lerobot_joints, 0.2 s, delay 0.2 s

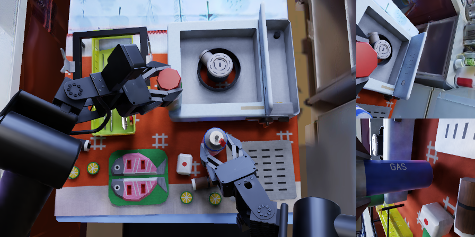R joints -21 -55 81 -130 121 -6 55, 300 -62 142, 73 35 -59, -38 92 7, 53. L joints -7 27 -22 -131 3 61 -46, 417 43 256, 37 -74 -57, -90 -45 0, 46. Camera 230 11 843, 19 2 -98, 1 -100 -2
{"right_j1.pos": -21.4, "right_j2.pos": -54.6, "right_j3.pos": 81.4, "right_j4.pos": -130.1, "right_j5.pos": 121.3, "right_j6.pos": -6.3, "right_j7.pos": 54.6, "right_grip.pos": 50, "left_j1.pos": -7.5, "left_j2.pos": 26.8, "left_j3.pos": -21.8, "left_j4.pos": -130.6, "left_j5.pos": 2.8, "left_j6.pos": 60.9, "left_j7.pos": -45.8, "left_grip.pos": 43}

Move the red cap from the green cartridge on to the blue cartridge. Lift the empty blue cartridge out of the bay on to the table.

{"right_j1.pos": -18.7, "right_j2.pos": -53.2, "right_j3.pos": 80.0, "right_j4.pos": -127.1, "right_j5.pos": 123.4, "right_j6.pos": -5.6, "right_j7.pos": 52.6, "right_grip.pos": 12, "left_j1.pos": -7.5, "left_j2.pos": 26.8, "left_j3.pos": -21.8, "left_j4.pos": -130.6, "left_j5.pos": 2.8, "left_j6.pos": 60.9, "left_j7.pos": -45.8, "left_grip.pos": 0}
